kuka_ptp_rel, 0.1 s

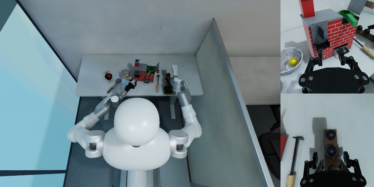R joints 37 35 -27 -84 66 55 -29, 623 -298 79, 72 2 -70, 3 -100 -1, 58. L joints -30 40 52 -105 -48 11 14, 546 34 150, 83 -54 -14, -55 -84 0, 33. Camera -129 -11 1228, 46 -1 -89, 0 -100 1

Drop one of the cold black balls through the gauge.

R: PTP_REL {A1 0.07, A2 0.00, A3 -0.04, A4 0.10, A5 0.01, A6 -0.05, A7 0.03}
R: GRIP(58.4)
L: GRIP(34.2)
